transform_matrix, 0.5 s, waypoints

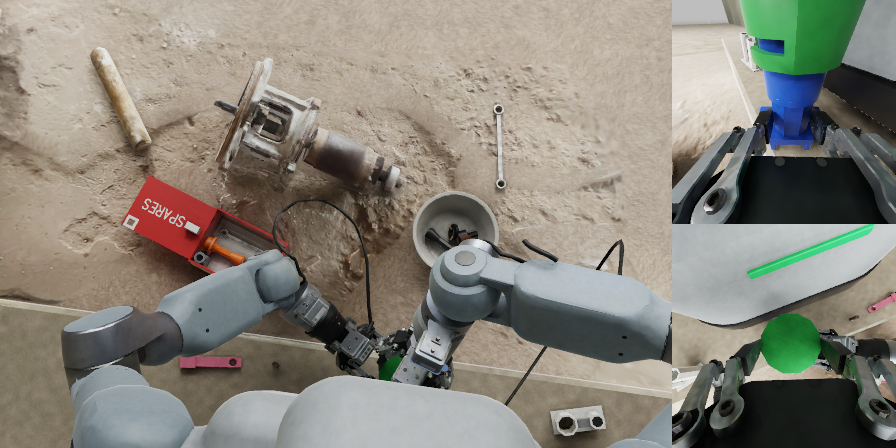R 128 -61 287, -43 15 -89, 34 94 0, 80. L 129 -64 159, -45 -82 -35, -88 48 0, 44. Camera 100 44 1551, 21 3 -98, 14 -99 0
right matrix: -0.834 0.344 -0.430 0.128 0.308 0.939 0.153 -0.061 0.457 -0.005 -0.890 0.287; gripper: 0.080
left matrix: -0.169 -0.877 -0.450 0.129 -0.304 0.480 -0.823 -0.064 0.938 -0.002 -0.348 0.159; gripper: 0.044

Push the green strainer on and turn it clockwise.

right matrix: -0.835 0.344 -0.430 0.128 0.308 0.939 0.153 -0.061 0.456 -0.005 -0.890 0.275; gripper: 0.039
left matrix: -0.168 -0.878 -0.449 0.129 -0.305 0.479 -0.823 -0.064 0.937 -0.001 -0.348 0.159; gripper: 0.000
